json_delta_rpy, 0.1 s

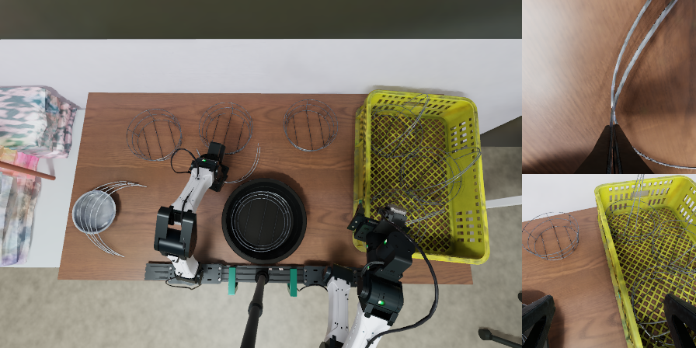R 214 -316 340, 79 -24 -57, -29 -96 0, 90. L 360 175 35, 4 -3 -100, 91 -41 5, 2. Camera 149 -1 1102, 22 1 -98, 2 -100 -1

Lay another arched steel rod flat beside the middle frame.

{"right": {"grip": 1.00}, "left": {"position": {"x": 0.4, "y": -0.3, "z": 0.8}, "grip": 0.00}}
